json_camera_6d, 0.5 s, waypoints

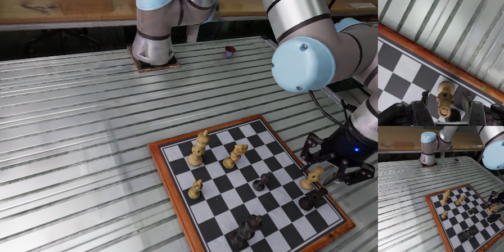R 300 116 541, -16 65 75, 81 52 -28, 52. Camera 500, 16 -65 -74
{"arm": {"position": [0.300, 0.116, 0.541], "rotation": [0.565, -0.559, 0.607, 0.809, 0.518, -0.278], "gripper": 0.052}}

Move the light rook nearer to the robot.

{"arm": {"position": [0.299, 0.118, 0.541], "rotation": [0.565, -0.559, 0.607, 0.809, 0.518, -0.277], "gripper": 0.000}}
